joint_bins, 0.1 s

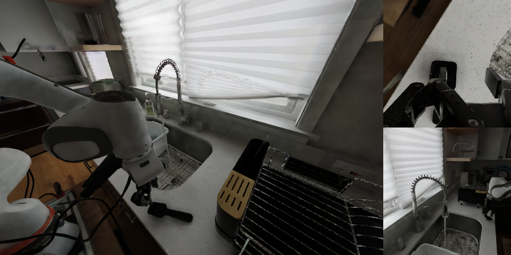R joints -27 -26 -12 -157 -4 134 19, 301 -229 67, 3 0 -100, 81 59 2, 50. Camera 209 -497 479, 64 57 -52, 66 -75 -2

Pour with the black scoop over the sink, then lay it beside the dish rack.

128 132 126 133 128 127 127 151
